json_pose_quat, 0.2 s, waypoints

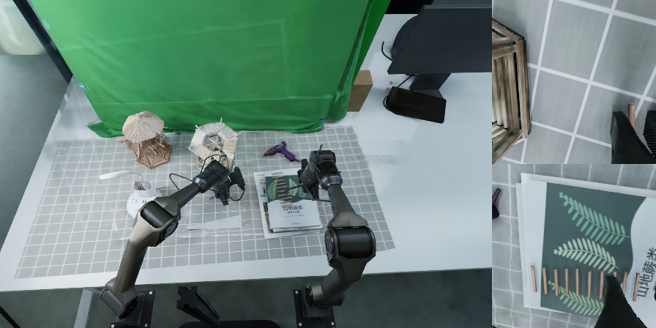R 357 -288 140, 14 1 -99, -97 -19 -14, 30. L 393 15 14, 14 -1 -99, -94 -30 -14, 18. Camera -111 -49 1025, 54 -3 -84, -2 -100 2
{"right": {"position": [0.357, -0.288, 0.140], "rotation": [0.049, -0.769, 0.636, -0.051], "gripper": 0.030}, "left": {"position": [0.393, 0.015, 0.014], "rotation": [0.041, -0.804, 0.590, -0.060], "gripper": 0.018}}

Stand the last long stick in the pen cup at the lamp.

{"right": {"position": [0.357, -0.288, 0.139]}, "left": {"gripper": 0.017}}
